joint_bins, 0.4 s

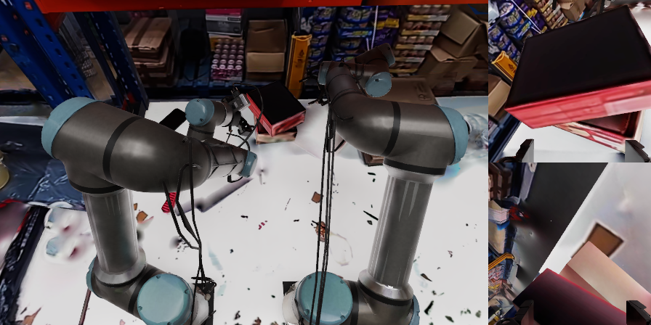R joints -101 -136 -69 -70 141 -144, 747 -245 120, 9 77 -63, -72 -38 -58, 87. L joints 65 -68 121 -187 -99 220, 625 -16 124, 55 -44 -71, -82 -44 -36, 87. Camera -103 -7 950, 54 0 -84, -2 -100 -1

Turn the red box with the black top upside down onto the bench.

130 129 122 135 128 131 139 127 133 124 126 128 128 139
